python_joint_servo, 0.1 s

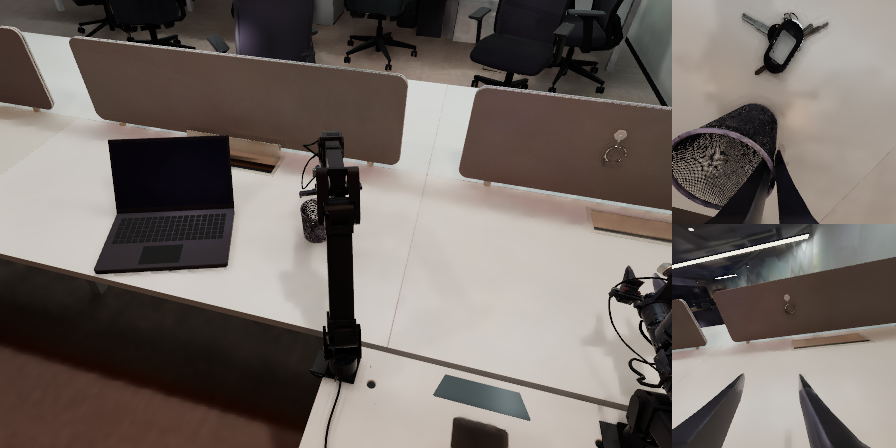R joints 3 22 8 15 -1 11, 276 -283 194, 100 8 -1, 8 -98 -18, 55. L joints 20 119 108 -69 -1 -6, 412 453 88, 10 5 -99, 44 -90 0, 4. Camera -523 171 939, 71 20 -68, 27 -96 0
right.servo_j([0.053, 0.380, 0.141, 0.269, -0.017, 0.189])
right.gripper.move(0.055)
left.servo_j([0.351, 2.083, 1.884, -1.210, -0.015, -0.100])
left.gripper.move(0.004)

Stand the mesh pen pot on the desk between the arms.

right.servo_j([0.048, 0.391, 0.137, 0.271, -0.024, 0.192])
right.gripper.move(0.057)
left.servo_j([0.353, 2.088, 1.948, -1.265, -0.004, -0.099])
left.gripper.move(0.000)
